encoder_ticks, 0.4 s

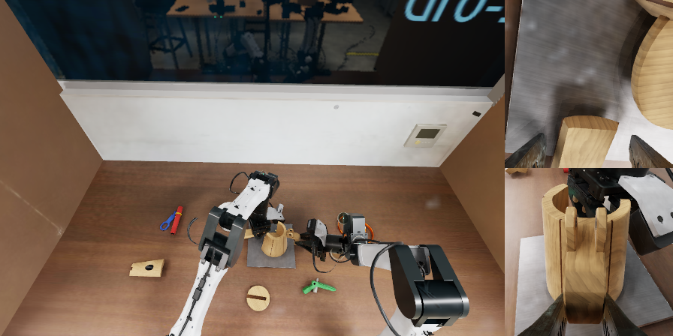R joints 2 105 41 14 -62 -47, 343 -83 89, 25 90 -36, 96 -27 0, 21. L joints -25 146 127 -82 0 46, 403 62 26, -19 8 -98, -93 -32 15, 52. Camera -45 70 889, 66 1 -75, 3 -100 1
2076,3240,2514,2205,1339,1511,21,1762,3713,3495,1112,2050,2573,52

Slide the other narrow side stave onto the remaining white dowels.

2076,3240,2514,2205,1339,1511,16,1764,3714,3495,1108,2042,2575,53
